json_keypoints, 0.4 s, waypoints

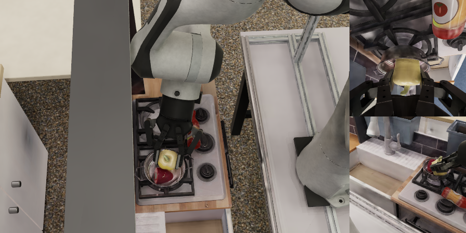R 370 -44 70, 21 68 -70, -95 30 0, 40. Camera 385 378 1049, -3 -48 -88, -100 7 0
{"arm": {"points": [343.9, -126.0, 154.2, 398.1, -53.3, 70.1, 341.3, -35.3, 70.3]}}

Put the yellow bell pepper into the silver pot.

{"arm": {"points": [344.6, -126.1, 154.0, 382.5, -48.3, 69.9, 358.0, -40.5, 70.0]}}
